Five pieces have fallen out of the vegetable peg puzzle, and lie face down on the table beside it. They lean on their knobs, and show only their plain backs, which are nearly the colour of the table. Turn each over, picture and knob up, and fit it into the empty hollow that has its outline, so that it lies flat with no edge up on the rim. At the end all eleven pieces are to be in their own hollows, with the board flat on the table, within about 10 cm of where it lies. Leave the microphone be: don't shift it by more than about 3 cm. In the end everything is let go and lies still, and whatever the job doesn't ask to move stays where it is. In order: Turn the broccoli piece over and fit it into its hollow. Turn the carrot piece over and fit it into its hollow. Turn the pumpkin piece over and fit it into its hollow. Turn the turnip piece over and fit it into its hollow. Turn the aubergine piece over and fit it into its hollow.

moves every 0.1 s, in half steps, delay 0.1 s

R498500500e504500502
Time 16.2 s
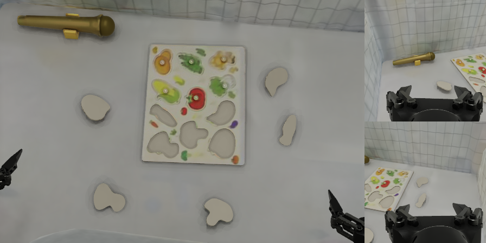C572 R576719293487560579598498518090e577649145 L416717314533556576593497463090e397676169

R492502505500496500500e513498507
R481504510498490498500e530498515
R471506515498484498500e547496524
R464508520496478496500e560496534
R456512522495474494500e573494543
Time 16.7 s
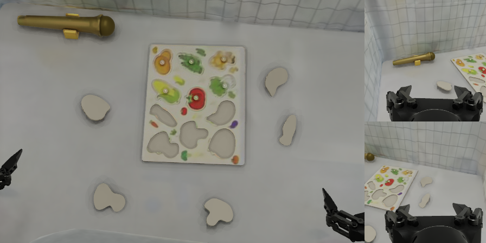C572 R573720295482562577597498525090e583648148 L416717314533556576593497463090e397676169

R448512523495470494500e582490554
R440516522495466492500e589486566
R434518523493462493500e594482579
R430520519493460491500e596480595
R427522515491458489500e595474607
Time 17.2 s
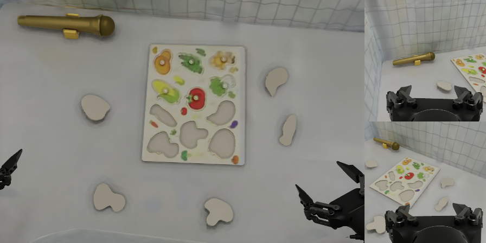C572 R559724300466566567587494549090e602645163 L416717314533556576593497463090e397676169

R425524509491454487500e590470622
R424526507492452485500e583466635
R426530501492450483500e575462647
R427532493490448481500e562458659
R431534489490448479500e549454668
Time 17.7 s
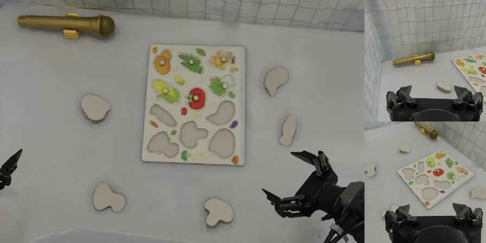C572 R542730301453575546561490578090e621638193 L416717314533556576593497463090e397676169

R434534486492448477500e531452674
R438536482492448477500e513450676
R444536477492448477500e495448677
R453536476494448475500e477444675
R462534478495448472500e460444671
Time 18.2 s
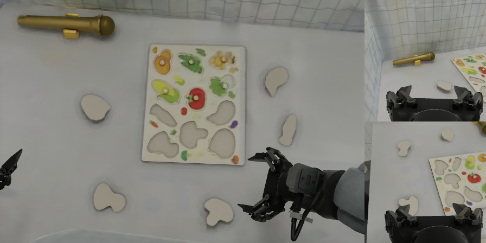C572 R528738297454587520521489597090e625626233 L416717314533556576593497463090e397676169

R468536477495448472500e444446664
R472534479497450472500e429448656
R478532480497452472500e416450645
R482530480499454474500e406452630
R488528485499456474500e399456616
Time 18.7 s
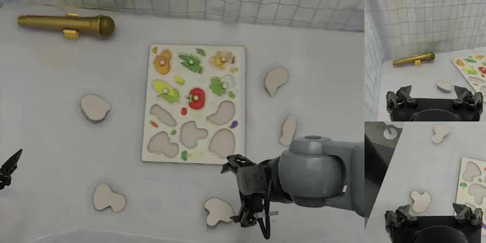C572 R521746291471596502479492597090e611614269 L416717314533556576593497463090e397676169

R493526487501458474500e393462603
R495522492502460476500e392466589
R497520492502464478500e395470575
R498518496502468480500e398474562
R498516496502470482500e405480551
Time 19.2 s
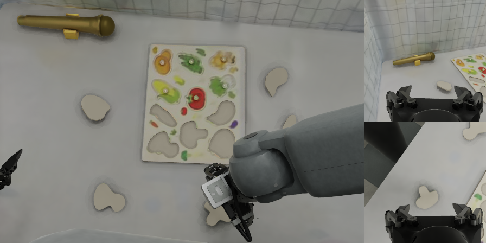C572 R519752288490599496448498586090e587606291 L416717314533556576593497463090e397676169

R500514498502474484500e414482541
R502510500503478486500e427486531
R502508502503482488500e440490522
R502506502503486492500e455492514
R502504502501492494500e471494509
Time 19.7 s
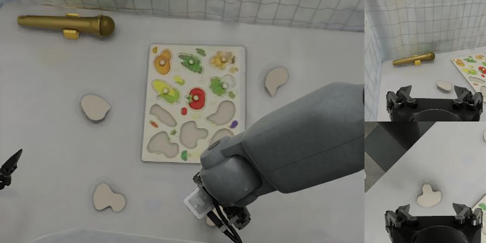C572 R519754288502600497434504575090e570603299 L416717314533556576593497463090e397676169

Re486496503
hold
hold
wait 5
R500522500500500500494
R502542500500500500494
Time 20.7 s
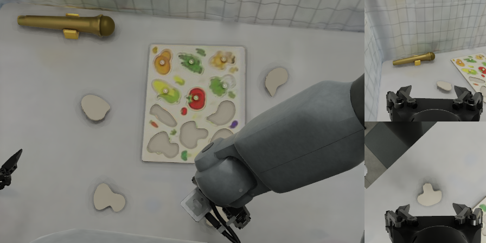C572 R519755288504600498432505573090e567603300 L416717314533556576593497463090e397676169

R505554493500500500495
R507550491
R505534491
R504526496
R504526498498502500500
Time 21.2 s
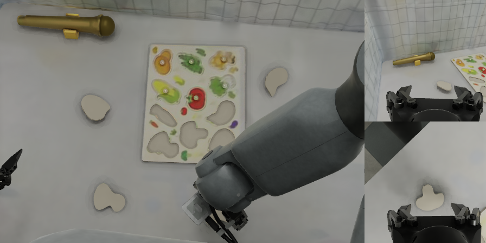C572 R520765288504600498432504573085e565612303 L416717314533556576593497463090e397676169

R504524496
R502520496
R502518496
R502516498
R502512496
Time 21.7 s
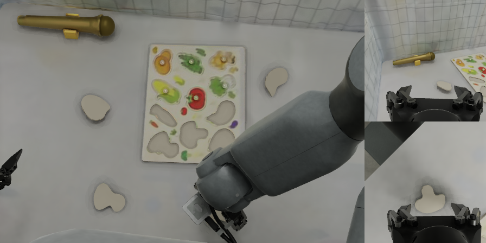C572 R520769288504600497433505574085e565616304 L416717314533556576593497463090e397676169

R502512496
R502514496
R502514498e508520501
R500508498500500500460e508516499
R500504496500502500460
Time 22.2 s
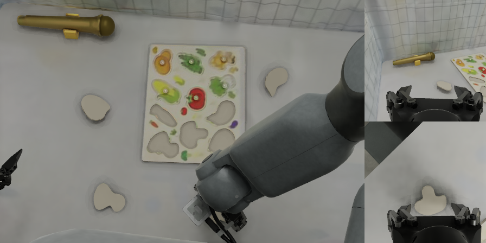C572 R520772288504600497432505574080e564618305 L416717314533556576593497463090e397676169

R502502498500500500460
R502502498500500500460
R502502498500500500460
R502502498500500500460
hold
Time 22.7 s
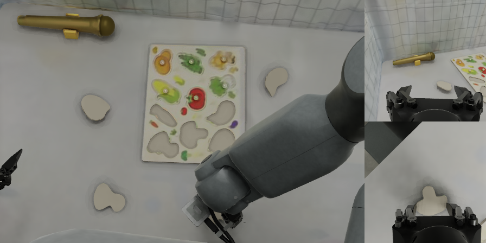C572 R520772288505600498433505574063e565618304 L416717314533556576593497463090e397676170

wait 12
R502482502498502502490 L525506506497504492460
R501464506 L548512513492506485460
R500452520497508508490 L564516518492508483460
R495452529495510515490 L568518521494508482465e454510539
R502454538495514515490 L570518519492508483476e448504541
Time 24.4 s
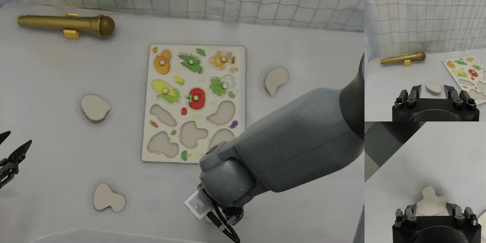C572 R519766289500600495434504575063e569613302 L426719316541555573590486460043e394680175

R502458540493514515490 L570522515490508485487
R500462546493514515490 L572518517492508485500
R501464550495516515490 L572518519492508483500e465516552
R499476534499510510490 L544512514495506490500e452492539
R501480532497510510490 L543514510495506490500
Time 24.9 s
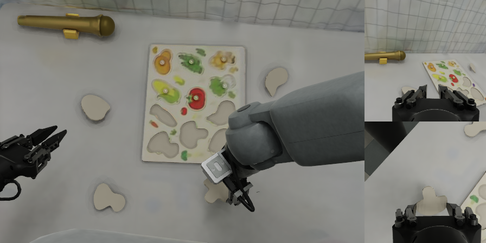C572 R519757297488599489442501581063e580606295 L442723321553553566585471455025e386684186

R497476532493512515490 L560516514495506486500
R501472548496516517490 L572518519492508483500e476520559
R501482532497510510490 L543510512495504488500e460494544
R501484530497510510490 L541514510495506490500
R495478533494512517490 L559516512492508485500
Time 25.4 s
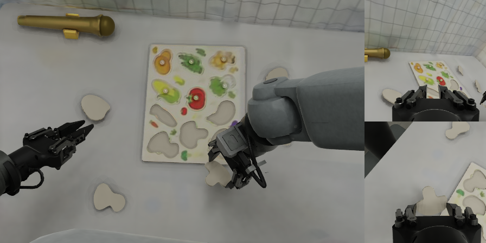C572 R518752304476596486449500586063e587605291 L455726324561550561579460453025e379687197

R500478538493514515490 L560516516492508485500e482516558
R502480542494516517490 L560514516492508483500e476510563
R498478542492518521490 L564518516490510481500
R503486534493514515490 L547514511492506485500
R501486534493514515490 L548512513492506485500e487508553
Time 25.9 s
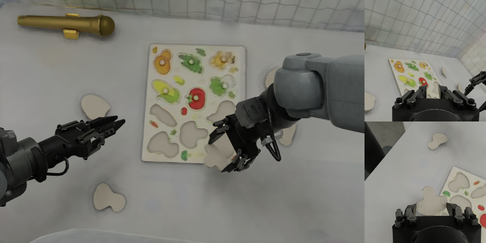C572 R517747312461590483459499591063e593608287 L470729328573544553568446451025e377692210

R495480535490518521490 L560512514490510479500e484506568
R500482544490522525490 L560518516488512477500
R504484542490522525490 L556516515488512475500
R504486538488520523490 L552514515488512477500e504514562
R501486536488520523490 L548512515488510477500e498506566
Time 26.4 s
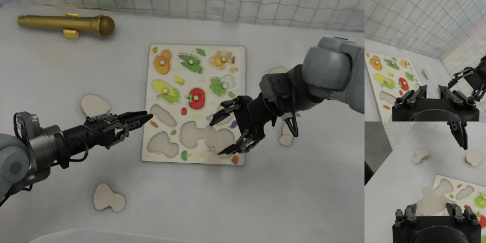C572 R516742320442579483473501596063e599615284 L485730331585532542551429451025e379696223

R501488534488520523490 L541512512488510477500
R503490530488520525490 L541514508488510477500
R505492530490522525490 L537512510488510477500e513510555
R505494528488522523490 L535508511488512475500e510504561
R504492524488520523490 L529510509490512477500
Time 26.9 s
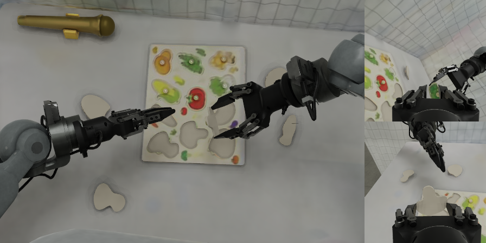C572 R515739328423563487489507599063e603624282 L496731333594515531528415455025e382700237

R502492524490520523490 L529512509488510477500
R504494520488520523490 L527510507488510477500
R504496518488518523490 L523506508488510479500e517502553
R505500512493512515490 L513506507491506487500e500492544
R505500510495512513490 L509510505495506490500
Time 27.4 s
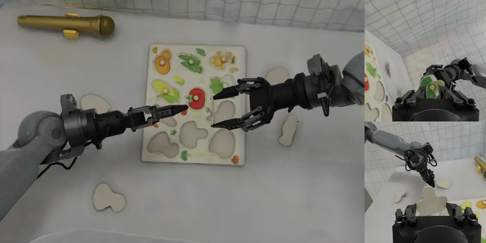C572 R514736333411546494502516599063e605634280 L503731335598498521506408462025e388702248

R501494512493512515490 L510506503495506488500
R505498510493512515490 L514506503495504488500
R505500508497508508490e511526485 L508504501495502494500e499492526
R505500508497508508490 L508504501e491488527
R503494512495510511490 L510502503500502500500
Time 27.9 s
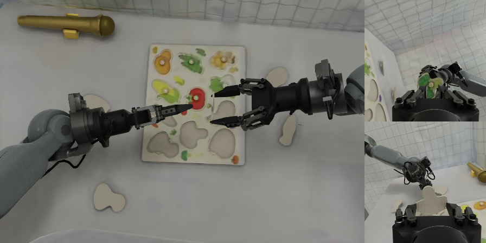C572 R514735335407536500508521597063e606640278 L505732335598490519497406466025e390702254

R505498510493510511490 L514500501
R505498506497506506490 L508500501
R504500502 Le499496510
R502498502 Le497496510
hold
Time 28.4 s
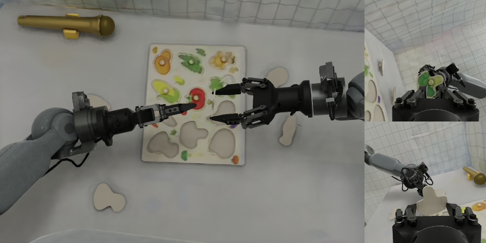C572 R514735336405531504512525596063e606643276 L507731336598490518496406466025e390702257

hold
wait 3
L513500505
L523500506
L524496504
L520498502500500498500
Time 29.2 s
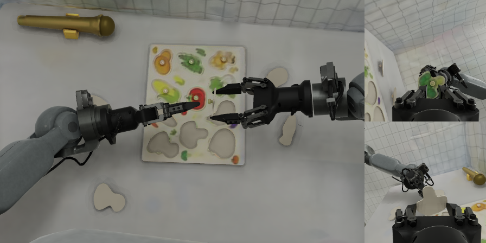C572 R514735336405531504512524596063e607643276 L509732336598490518497406466025e391702258

L518498504e506496520
L518500502e502494522
L512500501
L510500501
L512498501
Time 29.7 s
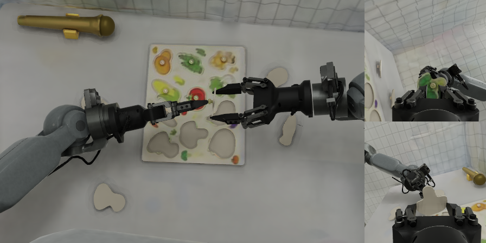C572 R514735336405531504512524596063e607643276 L513731337598490518496406466025e392701261

L516498500502502498500
L510498501e502496516
L506500499500500500476e497494512
L500502498500500500476
L502498498500500500485
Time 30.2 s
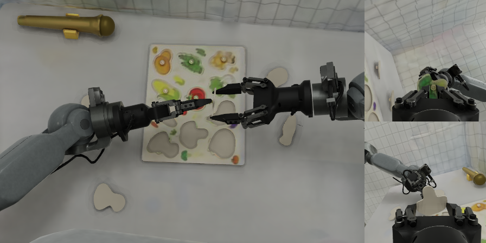C572 R514735336405531504512524596063e607643276 L515731338598489518496406465013e393701263

L502500498500500500491
L502500498500500500491
L500500498500500500491
hold
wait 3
R500500502500500500517
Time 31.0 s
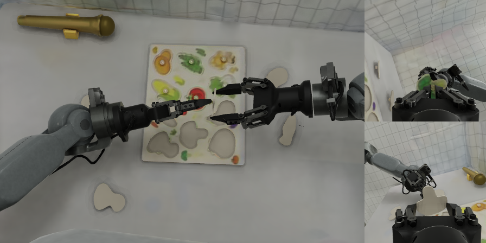C572 R514735336405531504512524596063e607643276 L515731338598489518496406465010e393701263

R500500502500500500517
R500500502500500500514
R500502500500500500505
hold
hold
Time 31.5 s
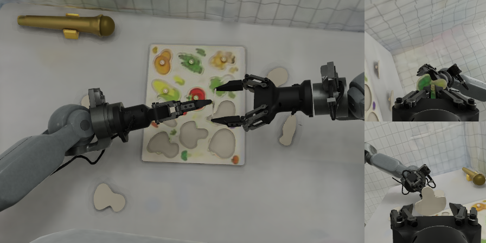C572 R514735337405531504512524596077e607643276 L515731338598489518496406465010e392701263

hold
R502498500
R504498500
R522494500 L488504497
R538490500 L475508494
R564492502505494493500 L469524491499500514491
R577496503511488489500 L473536489499500528491e453470496
R581504506516482482470e507492491 L483532486499500534491e452466499
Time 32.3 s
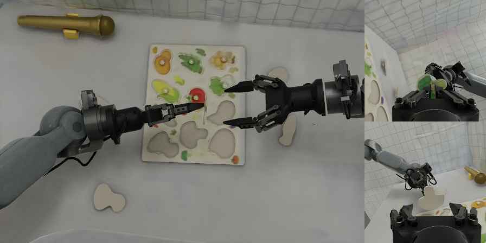C572 R522733335405532500508522597078e608642275 L510735337598496518503406466010e389699262

R579512504518478478470e504492498 L494530484499502534491
R571510509520478478478 L501526486499502534491
R565514506520476478494 L501526490500500536491
R555518503518474478500 L503524490500500536491
R549520503518474478500 L505520489499502534491e486476525
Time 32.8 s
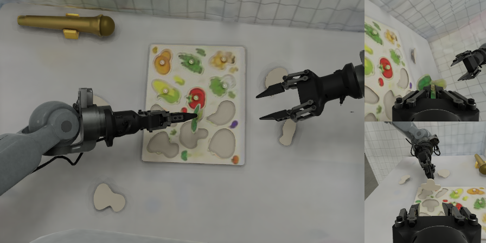C572 R540737335414550488490507599049e608639275 L508746334594530519535412467010e380693262

R545522504518474478500 L505520491499502534491e489474535
R540522502518474478500 L505522493500502536491
R536522502520474478500e496492504 L507520491500502536491
R532520503520472478500e500494500 L509518493499502534491
R522516504518474480500 L509516493499502534491e517484551
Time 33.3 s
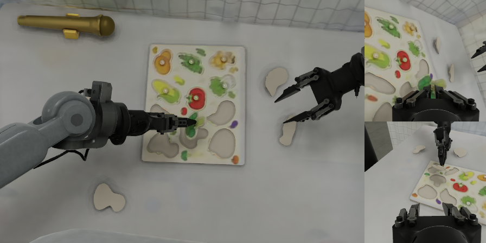C572 R552744335431569479466495594049e605636279 L507754333578560518562429468010e380689268

R524520502518474480500 L508516495500500536491e522480560
R520520500518472480500 L506514497500502538491
R516520498518472480500 L510514495498502536491
R512520497518472480500e507492491 L510514497499502534491
R510520497518472480500e511498489 L508514497499502534491e549480568
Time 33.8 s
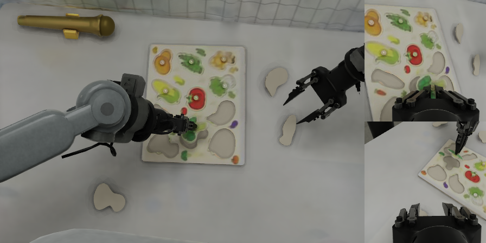C572 R559750336451584478444489582049e605632279 L507759333553583517583453469010e388688280

R506518499518476482500 L504516498498500536491e554470575
R512518495518476480500 L498514504500500538491
R508516497518474480500 L502516500500500538491
R508518495518474478500 L502516500500500538491e578478559
R506518495518474478500 L504514502499500534491e576466561
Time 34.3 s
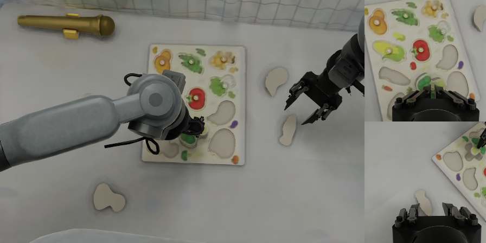C572 R562755336473595484424489564049e606630278 L507763331522596516594483470010e403685294

R501514494516476482500 L497512508501500530491
R501508494509486489500 L496510504500500518491
R503508492507488489500 L500510502499500508491e519470526
R506510497511484487500 L498510502e509460529
R499510494511482489500 L499506506
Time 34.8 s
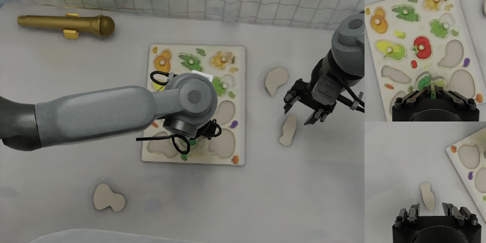C572 R563758337489599492413494549049e606628278 L507766332505599515595499470010e415678304

R499510494507488491500 L498504500
R499512494503494494500 Le506468522
R500510496 Le506460525
R496506496 L499498506
R498504498
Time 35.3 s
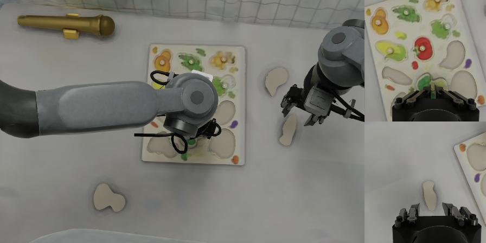C572 R563760336495600496410497543049e606628278 L506767332505599515595500470010e416672308

hold
hold
hold
hold
hold
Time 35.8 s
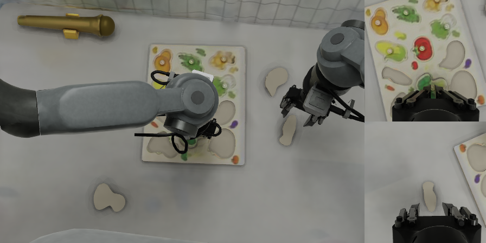C572 R563761336495600496409497542049e606628278 L506767332505599515595500470010e416671309

hold
R498514498502498500500 L500512496500500500509
R498530498 L497524494
R499524492 L495520494
R502522496 L496512496e505482512
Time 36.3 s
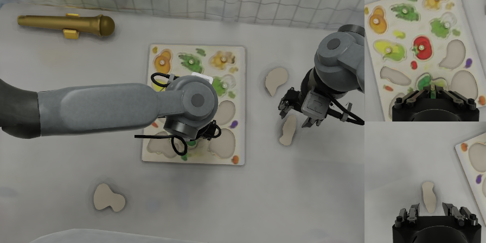C572 R563764336495600497409497541049e605629279 L506769332505599515595500470011e417672309

R500522500500498500500 L500506500e508476515
R500518498 L498502502
R500514498 L498502502
R498514500 L498502502
R498514498 L498502504
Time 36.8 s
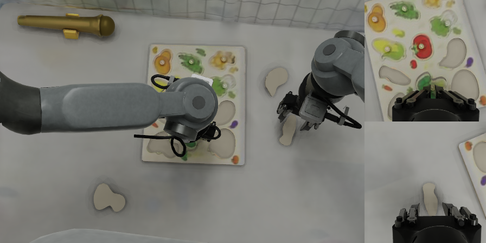C572 R563768336495600497409497541049e604631280 L506770332505599515595500470011e417669310

R500512498 Le505484510
R502512500 L500502504502500500500e505484510
R502510500 L498502504
R500506500 L500502500506500499500
Re495492507 L500502500510500497500
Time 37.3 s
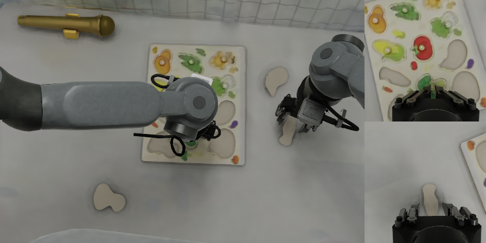C572 R563771335495600497409497541049e604633281 L507770333505598517595500470011e418667311

Re495492507 L500504496512500497500
L498506496512500497500
R500496504 L500504496512502497500
L500504498512500495500
R500498502500500502495 L500504496506500497500
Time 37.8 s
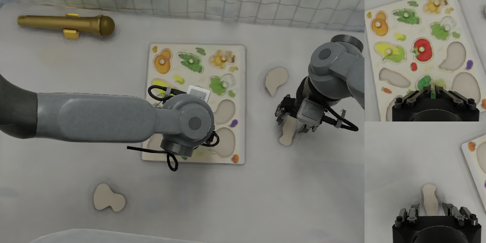C572 R563771335495600497409497540049e603632282 L507771333508596528595500470011e416668310

R500500500500500502495 L497504494
R502500498500500500495 L498502496
R504500498500500500495 L498502496
R502500498500500500495 L498502496
R500502498500500500495 L498502496
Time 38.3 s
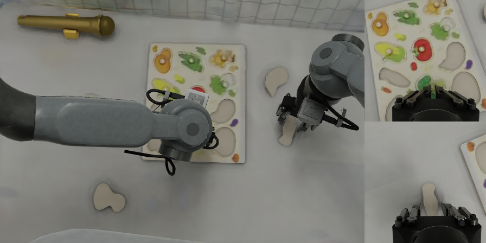C572 R562771336495600497409496540042e603632282 L507771333509595529595500470011e415669310

R502502498500500500495 L498502498
R502500498500500500495
R500500498500500500495
R500500500500500500495
R500500500500500500495
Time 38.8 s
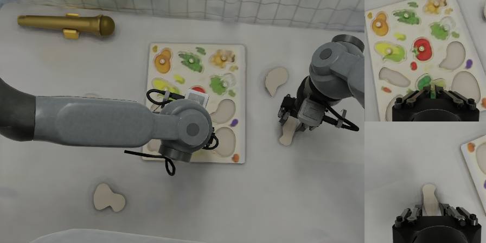C572 R562771335495600497409496540035e603632281 L507771333509595529595500470011e415669310

R500500500500500500495
R500500500500500500495
R500500500500500500495
R500500500500500500495
R500500500500500500495
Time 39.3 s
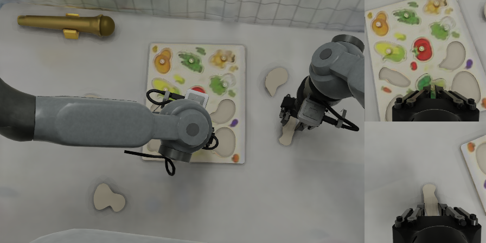C572 R562771335495600497409496540028e603632281 L507771333509595529595500470011e415669310

R500500500500500500495
R500500500500500500495
R500500500500500500509
hold
hold
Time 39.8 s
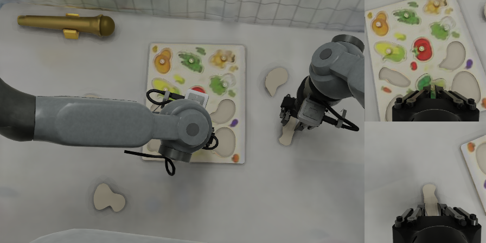C572 R562771335495600497409496540027e603632281 L507771333509595529595500470011e415669310

hold
hold
R496482500500498502490 L500500500500500500514
R494464501502496502490 L500498500500500500514
R478446504509488509490 L502492500502500500510
R462436506516482517490 L504486502
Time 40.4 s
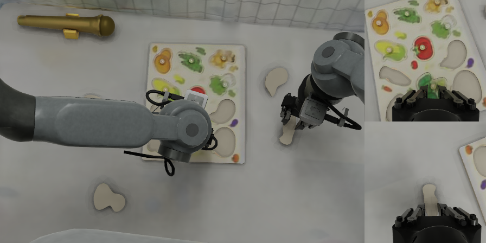C572 R561767335493600498407495538027e605630280 L506771333508595529595501470022e415669310

R474456503511488513490 L504486504
R470460503513486513490 L503472506500500496500
R456454502518478518490 L500456504
R444448501518476522490e525478463 L497440506496496482500
R450454503518478522490e521480468 L496434504491492471500
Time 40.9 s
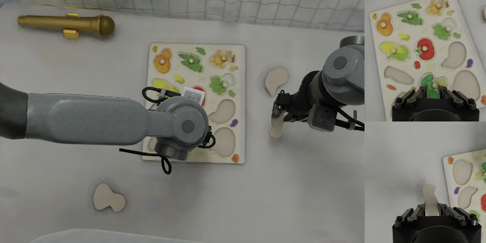C572 R552756336479597509405477520027e611626271 L505766332511596527596498471023e411667309

R454460500520476520490 L485438508489488465500
R458466498520476520490 L492438503488490463500e405494457
R458470498518476520490 L486444503486490463500e411500448
R458472500518476520490 L490448501486490463500
R460476498518476520490e507496487 L488452505486488463500
